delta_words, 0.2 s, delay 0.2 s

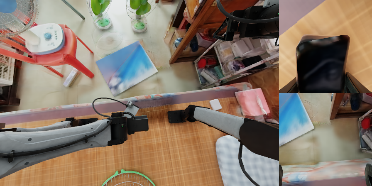R 318 253 260, -2 88 47, 100 -2 7, 98. L -53 541 -48, 0 100 -1, 89 -1 -46, 47. Camera 920, 4 98 21, 100 -4 0

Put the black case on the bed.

L left 2 down 7 tipaway 0 close 10
